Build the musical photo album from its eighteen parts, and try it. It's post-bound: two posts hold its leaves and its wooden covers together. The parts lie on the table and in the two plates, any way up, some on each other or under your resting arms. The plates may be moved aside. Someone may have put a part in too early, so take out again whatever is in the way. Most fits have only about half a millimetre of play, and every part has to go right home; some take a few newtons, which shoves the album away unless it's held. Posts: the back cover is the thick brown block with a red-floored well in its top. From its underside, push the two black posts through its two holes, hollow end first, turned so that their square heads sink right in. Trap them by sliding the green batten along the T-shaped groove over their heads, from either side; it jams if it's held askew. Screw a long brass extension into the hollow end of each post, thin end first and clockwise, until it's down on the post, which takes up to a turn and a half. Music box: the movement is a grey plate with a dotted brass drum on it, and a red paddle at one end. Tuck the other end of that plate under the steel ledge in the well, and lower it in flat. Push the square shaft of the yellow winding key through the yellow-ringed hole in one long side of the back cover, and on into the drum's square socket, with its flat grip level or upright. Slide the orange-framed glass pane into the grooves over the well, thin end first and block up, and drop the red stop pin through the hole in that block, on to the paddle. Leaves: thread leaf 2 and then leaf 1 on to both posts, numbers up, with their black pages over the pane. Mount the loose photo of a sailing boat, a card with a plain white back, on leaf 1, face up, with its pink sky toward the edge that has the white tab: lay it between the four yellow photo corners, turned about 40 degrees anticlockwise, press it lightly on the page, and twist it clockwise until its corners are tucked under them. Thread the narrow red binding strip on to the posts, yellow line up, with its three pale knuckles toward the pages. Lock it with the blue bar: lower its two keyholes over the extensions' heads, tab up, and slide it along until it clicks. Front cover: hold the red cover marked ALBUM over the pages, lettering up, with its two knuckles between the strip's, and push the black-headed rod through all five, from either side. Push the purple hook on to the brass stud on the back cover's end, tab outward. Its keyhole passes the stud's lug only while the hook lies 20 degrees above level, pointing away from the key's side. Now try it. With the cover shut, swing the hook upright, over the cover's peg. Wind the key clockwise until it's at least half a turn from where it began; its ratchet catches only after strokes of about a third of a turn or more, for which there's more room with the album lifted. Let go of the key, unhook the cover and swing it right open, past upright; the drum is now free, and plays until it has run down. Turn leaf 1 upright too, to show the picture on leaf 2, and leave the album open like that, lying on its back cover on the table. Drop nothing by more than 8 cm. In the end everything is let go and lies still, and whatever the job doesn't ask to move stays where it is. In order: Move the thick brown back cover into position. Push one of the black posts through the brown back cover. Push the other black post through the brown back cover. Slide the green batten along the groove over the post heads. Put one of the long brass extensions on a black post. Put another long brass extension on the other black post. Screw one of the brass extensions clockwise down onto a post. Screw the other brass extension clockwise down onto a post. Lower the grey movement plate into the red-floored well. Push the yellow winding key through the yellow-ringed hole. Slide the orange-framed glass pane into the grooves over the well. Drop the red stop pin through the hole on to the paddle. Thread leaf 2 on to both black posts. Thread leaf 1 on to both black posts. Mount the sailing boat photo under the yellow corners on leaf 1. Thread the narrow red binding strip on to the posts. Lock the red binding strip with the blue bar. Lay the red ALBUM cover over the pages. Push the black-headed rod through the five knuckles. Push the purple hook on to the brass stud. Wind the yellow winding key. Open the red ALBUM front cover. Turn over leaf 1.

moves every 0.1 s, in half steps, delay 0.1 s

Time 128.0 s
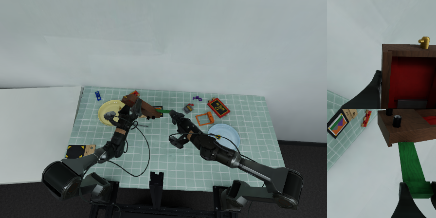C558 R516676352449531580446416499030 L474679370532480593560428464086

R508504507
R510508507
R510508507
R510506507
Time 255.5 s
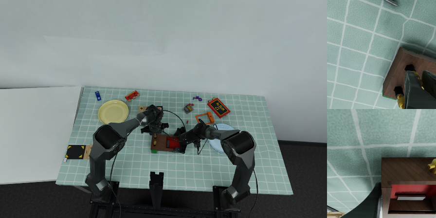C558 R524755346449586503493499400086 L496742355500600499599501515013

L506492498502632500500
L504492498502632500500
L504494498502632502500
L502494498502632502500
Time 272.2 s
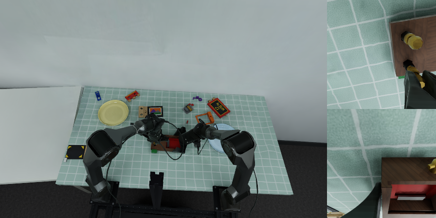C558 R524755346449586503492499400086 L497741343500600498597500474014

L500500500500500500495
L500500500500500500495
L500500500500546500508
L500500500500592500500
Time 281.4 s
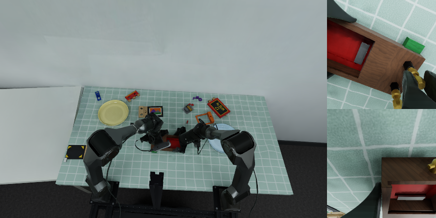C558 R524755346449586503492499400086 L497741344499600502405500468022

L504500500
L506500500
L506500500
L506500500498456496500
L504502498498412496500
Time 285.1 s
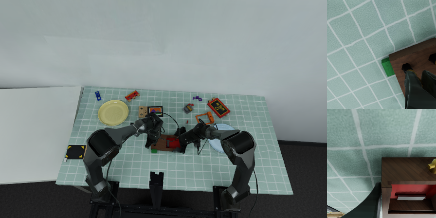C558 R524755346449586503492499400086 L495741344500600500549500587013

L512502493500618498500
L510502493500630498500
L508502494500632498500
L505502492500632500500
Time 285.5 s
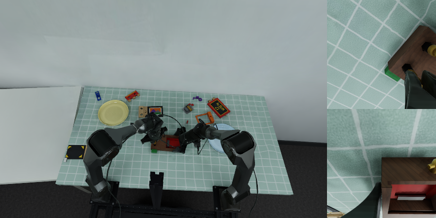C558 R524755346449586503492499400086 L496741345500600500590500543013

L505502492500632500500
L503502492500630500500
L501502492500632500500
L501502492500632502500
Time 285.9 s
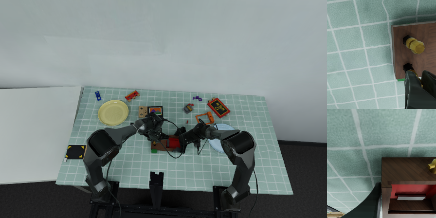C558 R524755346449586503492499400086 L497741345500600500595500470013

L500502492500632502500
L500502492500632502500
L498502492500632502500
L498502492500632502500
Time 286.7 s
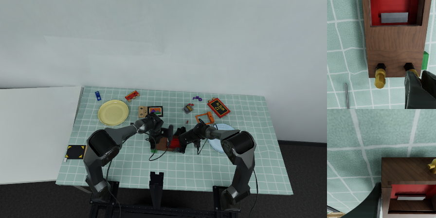C558 R524755346449586503491498400086 L498741344499600501476500403013

L498502498502632502500
L498502500502632502500
L498500500502608502500
L498500502502582500500
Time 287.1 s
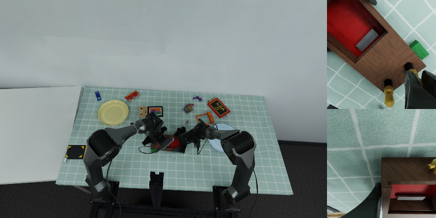C558 R524755346449586503491498400086 L498741344499600501417500444013

L500500504502544500514
L500500504502522498510
L502500504502508498500
L504500500
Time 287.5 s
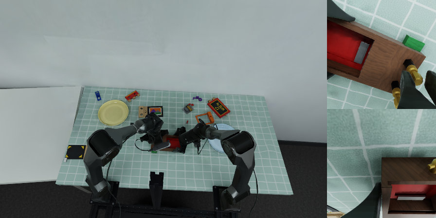C558 R524755346449586503492499400086 L497741344499600502405499469024

L506500500
L506500500
L506500500
L506500500
L506500500
L506500500
L506500500
L504500500
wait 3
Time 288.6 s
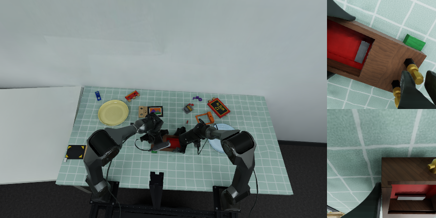C558 R524755346449586503492499400086 L497741344499600502405500469024

hold
L502486498
L502474498
L502468498
L502466496
L500472496
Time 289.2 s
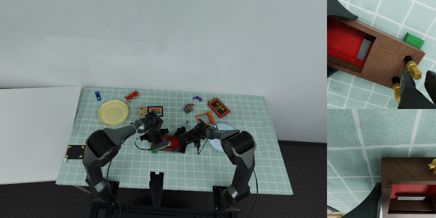C558 R524755346449586503492499400086 L497739345500600503405500469024

L500478496
L502484496
L502486498498498500500
L502488498
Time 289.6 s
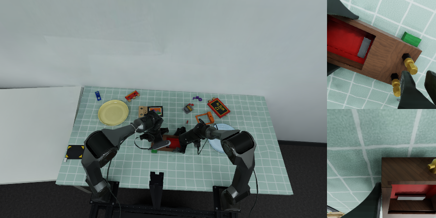C558 R524755346449586503492499400086 L497736344499600503405500469024

L502490498
L502492496
L502492496
L502494498
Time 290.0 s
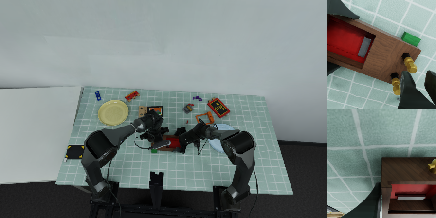C558 R524755346449586503492499400086 L497736344499600502405500469024

L502494498
L502494498
L502496498
L502496498
L500496498
L502496498
L502496498
L502496498
L500496498
R500500500500500500514 L500496498
R500500500500500500514 L500496500
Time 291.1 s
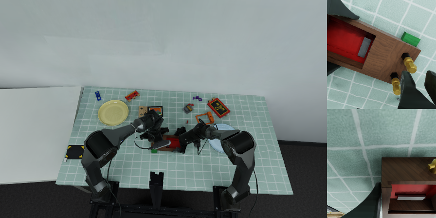C558 R524755346449586503492499400088 L497735344499600502405500469024

R500500500500500500509 L500496500
L502496498
L502496498
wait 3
R512480499
R524460499
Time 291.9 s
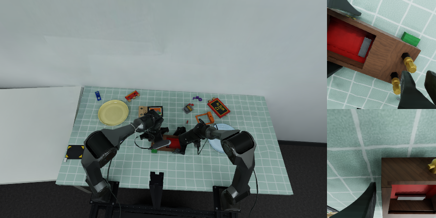C558 R524755346450586503492499400099 L497735344499600502405500469024

R536440498
R542430495
R542436497508486498500
R540446502516476495500
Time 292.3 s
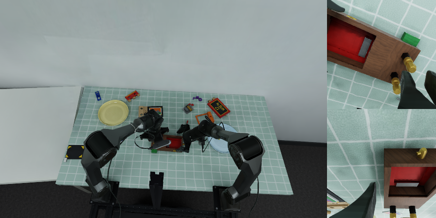C558 R529746346449586504492500400099 L497735344499600502405500469024

R533460508522464495495
R527468512528460494495
R521474517530456494494
R521476517532456494500
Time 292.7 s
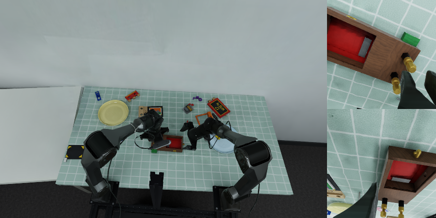C558 R535741347451587504510510401094 L497735344499600502405500469024

R521476519532456494495
R521476519532456494500
R521474519530456492495
R521474519530456492500
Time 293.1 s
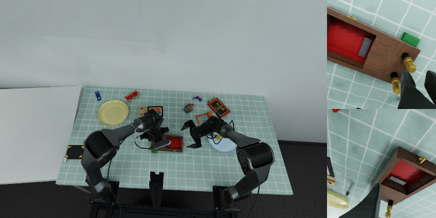C558 R539738349454588506536525410087 L497735344499600502405500469024

R523474519529456490495
R523476517531456490500
R523476517531454490495
R525476518529454490500
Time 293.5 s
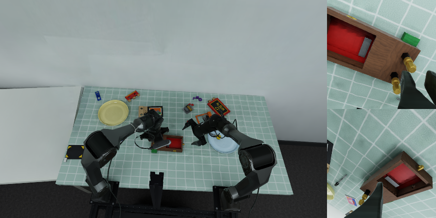C558 R542736351456589508554533423081 L497735344499600502405500469024

R525474518529456490495
R525474518529456488500
R525474516529456488495
R527474516529454488500
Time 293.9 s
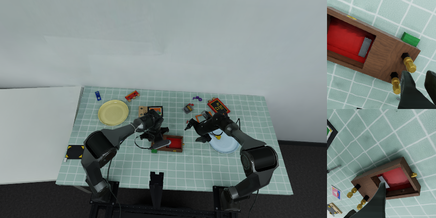C558 R546734353459591510572539443075 L497735344499600502405500469024

R527474516529454486494
R527474516529454486500
R529474516527456486495
R529474516527456486500
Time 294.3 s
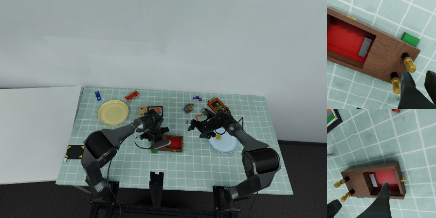C558 R551732354462592513586540468068 L497735344499600502405500469024

R529474516527456484495
R529474516527454484500
R531472516527454482495 L511498511502492496500
R531472516525454482500 L521494523504482494500
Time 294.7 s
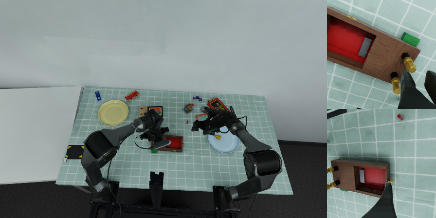C558 R555729356466593516593535495062 L498735344500600502405500468024

R531472514525454482495 L539488540505470490500
R533472514525456482500 L549490551505460486500
R533472514525456482495 L554492557503454484500
R533472514523456481500 L554494559503452484500
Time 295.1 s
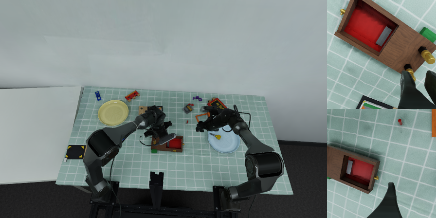C558 R560726358470594518594526521056 L504731351505600506412508454024

R533472512523454481495 L554496559503452484500
R535472512523454479500 L552498559501452484500
R535472512523454479494 L550500559501452482505
R535472512521456479500 L550502559501452482505
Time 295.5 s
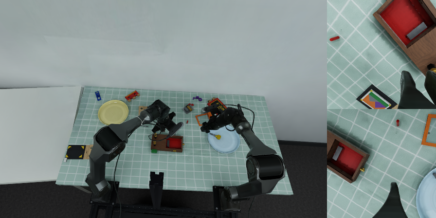C558 R565724359475594521588513546049 L512729360512599510428516432025

R535470512521456479495 L550504559501452480500
R535470510519456479500 L550506559499452480500
R531472508517462481500 L548508559499452478500
R527476508515468483500 L546508557499454478500
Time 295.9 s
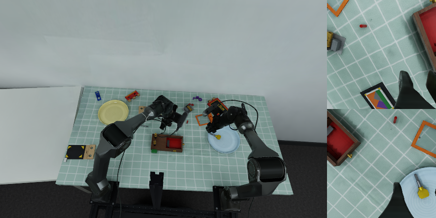C558 R570721360479595524575499566044 L520729369518597514451522416028

R520478507511476487500 L544512557497454478500
R517480509509482491500 L544514557497454478500
R510482507508488494500 L542516558495452478505
R508484507508490496500 L542518556495452478505
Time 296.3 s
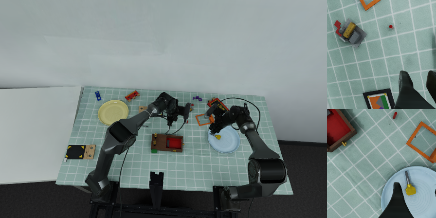C558 R572719360482595525566492575044 L526730377524595518476524406029

R508484507508492496500 L540522556495452476500
R506486508506494496500 L538524556495454476500
R506486506506496498500 L536526556493454476500
R504486506506496498500 L533528554493454476500
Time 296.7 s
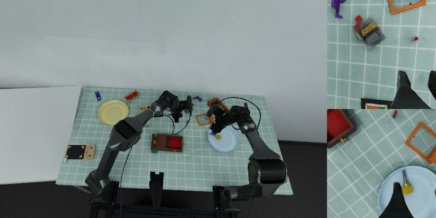C558 R573719360483595526563490577044 L532733385529593522504522402032

R504486506506498498500 L531530552491454477500
R502488506 L529534552491454477500
R502488506 L527536548491456477505
R500488506 L523534543493460478505
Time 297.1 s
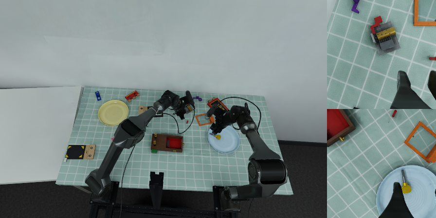C558 R574719360484595526562489578044 L537738392533591525531514406033

R500488504 L518526535495468482500
R500488504 L516522531497476484500
R500488506 L514518527497480486500
R500488506 L512516525497482488500
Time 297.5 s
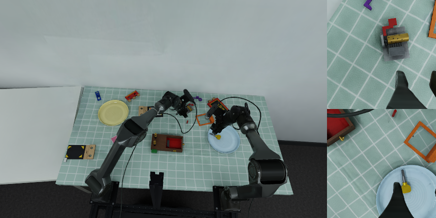C558 R574719360484595526562489578044 L539742397536589527548507412037

R500488506 L507514520500488492500
R500488506 L507512518500488494500
R500488506 L509514519500488492500
R500490504 L507512518500488492500
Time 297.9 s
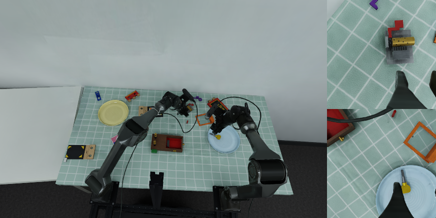C558 R574718360484595527562489578044 L540744398537589527554503416037

R500494502 L505512516502490494500
L505510516502494494500
L505510514502494496500
L505510512
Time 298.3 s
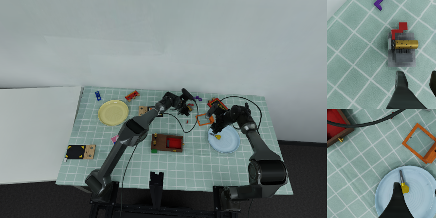C558 R574718361484595528562488577044 L540745400538588528558501418037

L505506512
L503504510
L502504508
L502506508
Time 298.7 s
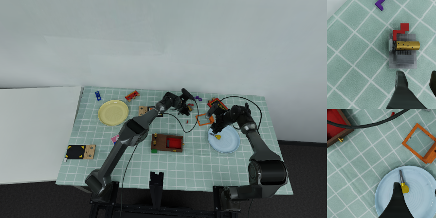C558 R574717361484595528562488577044 L541746400538588528559500419037

L500506508
L500506508
L502506508
L502506508
L500506508
L500506508
L500506508
L500506508
L500506508
L500506508
L500506506
L500504504
L498504502
L498504502
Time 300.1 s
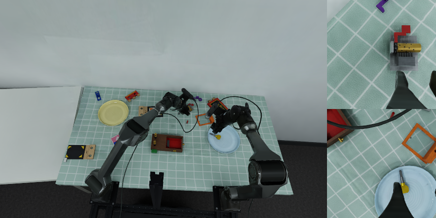C558 R574717361484595528562488577044 L541746401539587529559501420037

L498504500
L498504500
L498504500
L498504500
L498504500
L498504500
L498504500
L498504500
L498504500
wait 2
L498504500
hold
L498504500
L504518506
L509528509
L511528511500500498500
L513520511
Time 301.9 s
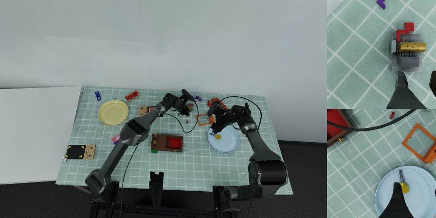C558 R574717361484595528562488577044 L541750401538588529559501420037

L515510511
L517504511
L512500507
L512500505
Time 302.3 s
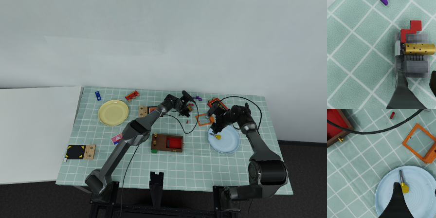C558 R574717361484595528562488577044 L542754403538588529559501420037

L514502505
L512498503
L510498501
L508498500
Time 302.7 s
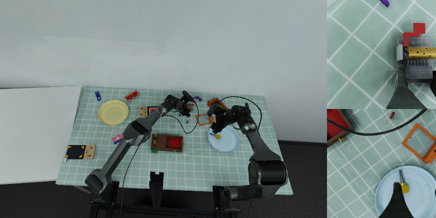C558 R574717361484595528562488577044 L543756404539587530559501420037

L508498500
L506500500
L506500498
L504500496
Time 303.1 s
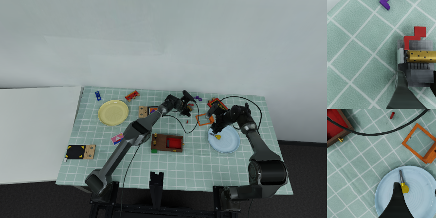C558 R574717361484595528562488577044 L544756405540587531560501420037

L502500494
L502500494
L504500494
L502500494
L502500494
L502500494
L502500494
L502500494
L502500494
L502500494
L502500494
L502500494
L502500496
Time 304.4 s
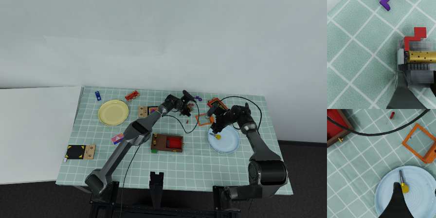C558 R574717361484595528562488577044 L544756405539587530560501420037

L502500496
L504500496
L504500498
L504500498
L504500498
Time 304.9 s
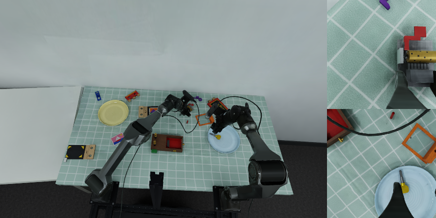C558 R574717361484595528562488577044 L544756405539587530560501420037

L502500498
L504500496
L502500498
hold
L504500498
L504500498
hold
L502500498
hold
L502500496
L502500498
L504500496
L502500496
L502500496
L502500498
hold
L502500496
L502500496
L502500496
L504500496
L504500498
hold
L502500496
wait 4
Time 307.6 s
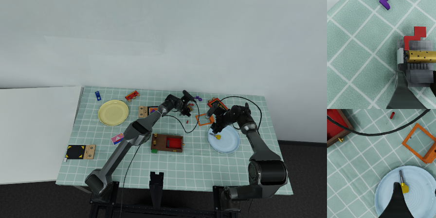C558 R574717361484595528562488577044 L544756405539587530560500420037

L502500498498502500478
L504500498498502500478
L502500498498502500488
L502500500500502500489
